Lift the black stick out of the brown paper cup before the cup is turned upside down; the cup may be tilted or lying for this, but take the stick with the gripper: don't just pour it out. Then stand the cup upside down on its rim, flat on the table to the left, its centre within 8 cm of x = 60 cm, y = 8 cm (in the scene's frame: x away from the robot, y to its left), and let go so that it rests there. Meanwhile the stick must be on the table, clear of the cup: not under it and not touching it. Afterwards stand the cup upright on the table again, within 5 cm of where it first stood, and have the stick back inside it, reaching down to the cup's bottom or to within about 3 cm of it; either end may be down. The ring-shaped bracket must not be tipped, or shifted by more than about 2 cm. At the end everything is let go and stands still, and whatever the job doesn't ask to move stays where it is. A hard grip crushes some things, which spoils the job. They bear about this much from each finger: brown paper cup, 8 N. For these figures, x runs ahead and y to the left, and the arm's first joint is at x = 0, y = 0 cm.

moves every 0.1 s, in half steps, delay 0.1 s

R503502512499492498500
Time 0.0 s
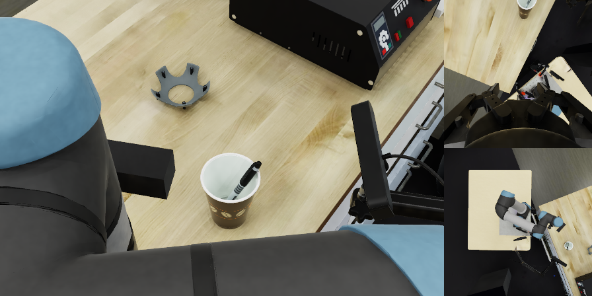C553 R478617289501600502598500481085

R507506523500484496500
R516512552498466492460
R522518572498452487460
R532524602497432484460
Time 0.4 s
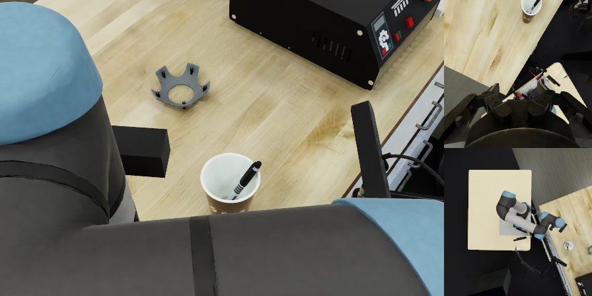C553 R480618294504600502600496495077

R537528618498422481465
R541532629495414480480
R541532629496414478489
R539536626494414478500
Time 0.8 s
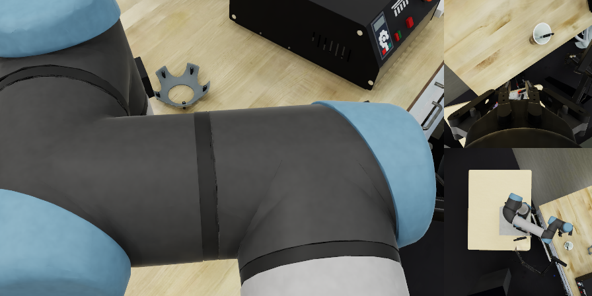C553 R486623315514599504590486542034

R539538621492414479500
R535546612487414478500
R533550604483416475500
R530558594480418472500
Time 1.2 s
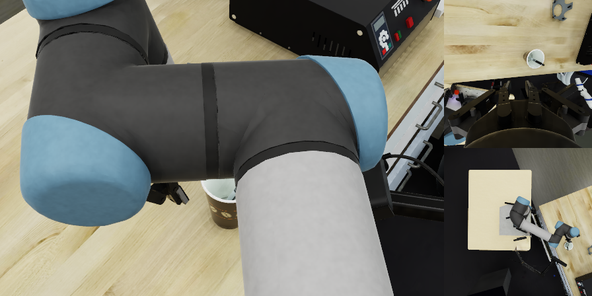C553 R493630337524597509552479583034

R529560591478418473500
R527564587477418471500
R525562588477418471500
R522556576479428475500
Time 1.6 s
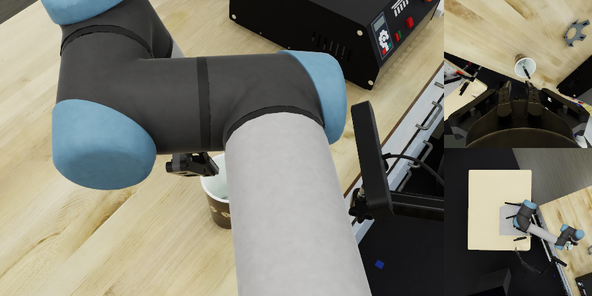C553 R497639352534593512507485599034

R519550566481438478500
R513536545489458486500
R510528531490470489500
R505516511496488495500
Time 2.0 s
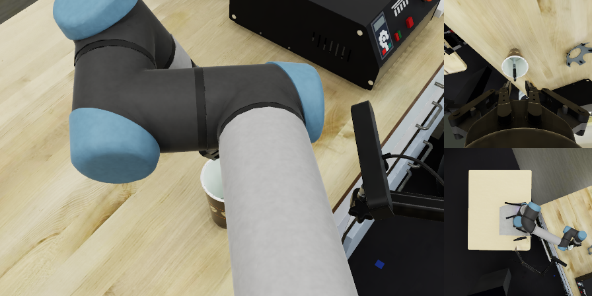C553 R501648365541589517465498594034

R502512504496494497500
R502506499
R502506499
R501504497
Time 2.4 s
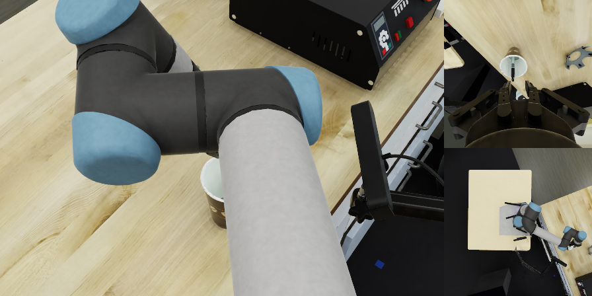C553 R501649366542589518461500592034

R501504497
R501504497
hold
hold
hold
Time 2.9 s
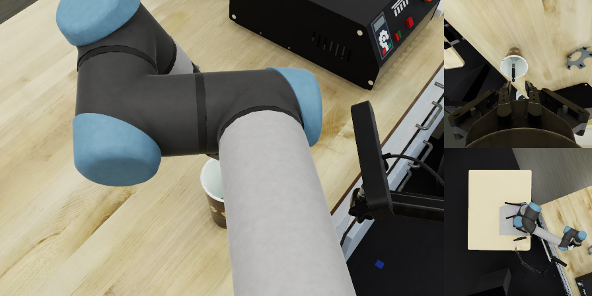C553 R502649366542589518461500592034

hold
R507510501
R515518499
R533538499500502500500
R546550498
R547554500
